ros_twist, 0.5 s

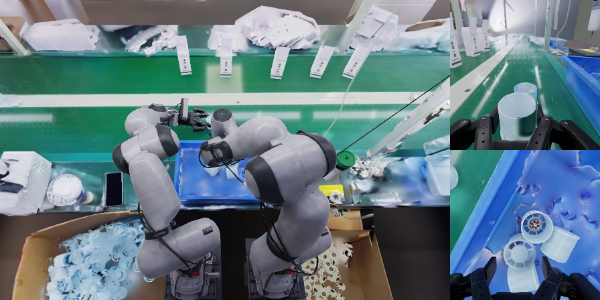R 441 35 92, 0 0 -100, -86 -50 0, 70. L 661 89 68, 1 -97 -25, -100 -1 1, 55. Camera -107 46 1220, 46 -2 -89, -2 -100 1

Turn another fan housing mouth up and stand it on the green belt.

right_twist: {linear: {x: -0.054, y: 0.078, z: -0.025}, angular: {x: -0.03, y: 0.04, z: 0.50}}
right_gripper: {position: 0.076}
left_twist: {linear: {x: -0.001, y: 0.004, z: -0.038}, angular: {x: 0.00, y: 0.00, z: 0.00}}
left_gripper: {position: 0.015}
